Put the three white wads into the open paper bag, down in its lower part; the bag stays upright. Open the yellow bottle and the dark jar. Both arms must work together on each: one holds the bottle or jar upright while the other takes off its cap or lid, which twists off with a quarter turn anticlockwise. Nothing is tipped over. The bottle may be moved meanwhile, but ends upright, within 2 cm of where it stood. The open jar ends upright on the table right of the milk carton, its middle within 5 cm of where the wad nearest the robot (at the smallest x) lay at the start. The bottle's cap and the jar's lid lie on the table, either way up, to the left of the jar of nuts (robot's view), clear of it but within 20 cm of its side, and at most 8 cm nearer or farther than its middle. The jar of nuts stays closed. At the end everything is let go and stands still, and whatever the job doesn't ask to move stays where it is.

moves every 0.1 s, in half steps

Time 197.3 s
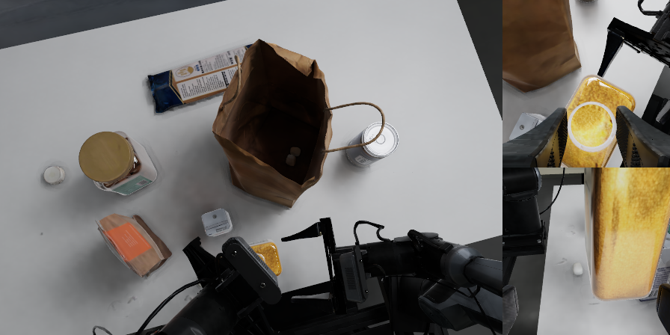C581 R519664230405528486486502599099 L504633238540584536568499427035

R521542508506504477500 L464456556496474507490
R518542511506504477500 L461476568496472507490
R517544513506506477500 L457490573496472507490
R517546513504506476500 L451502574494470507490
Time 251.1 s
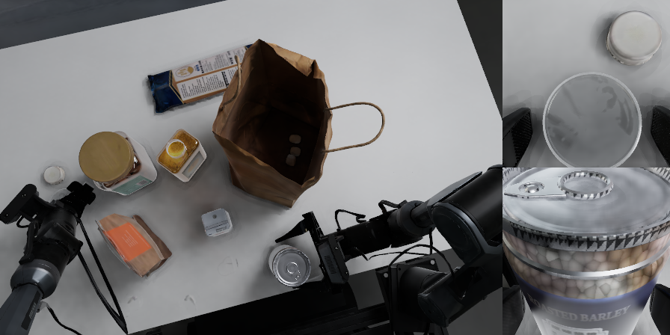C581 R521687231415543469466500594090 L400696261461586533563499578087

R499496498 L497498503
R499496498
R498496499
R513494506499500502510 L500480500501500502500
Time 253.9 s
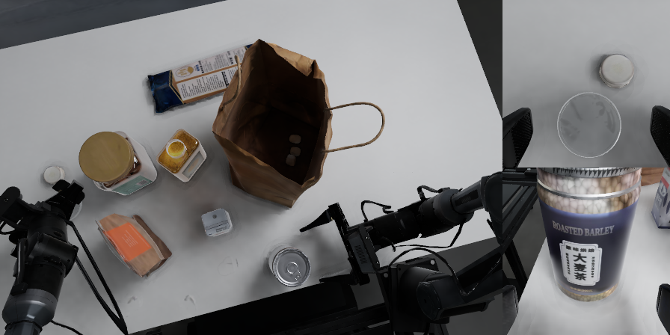C581 R534686235415542468465500594099 L401679261454580538562499579087

hold
hold
hold
hold
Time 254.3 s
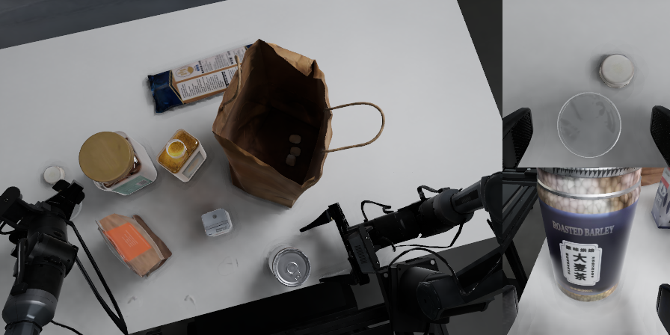C581 R534686235415542468465500594099 L401679261454580538562499579087

hold
hold
hold
hold
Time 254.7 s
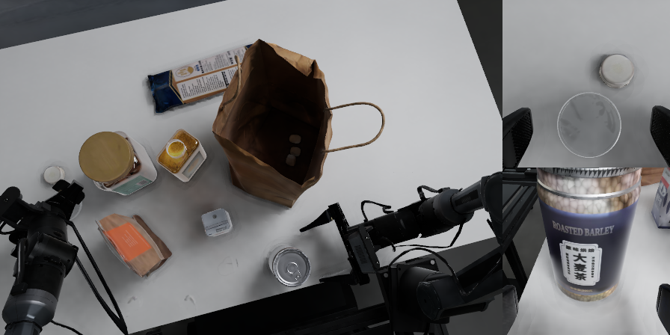C581 R534686235415542468465500594099 L401679261454580538562499579087

hold
hold
hold
hold
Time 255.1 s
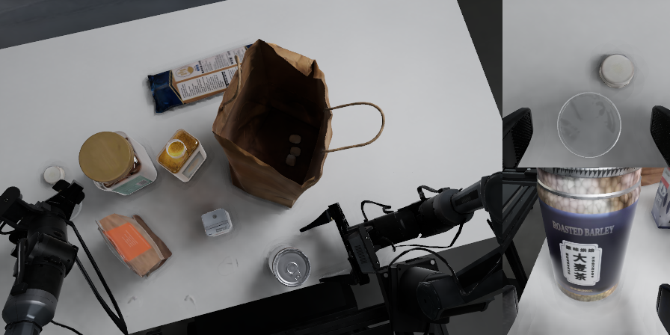C581 R534686235415542468465500594099 L401679261454580538562499579087

done
